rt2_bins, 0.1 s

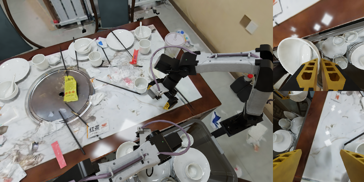R 241 -18 413, -18 52 -84, 96 28 -3, 92. L 55 151 373, 18 17 -97, -28 -94 -21, 6. Camera -9 201 1100, 43 -18 -88, -39 -92 0

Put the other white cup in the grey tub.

0 136 129 129 127 127 126 4 120 124 121 129 128 128 255
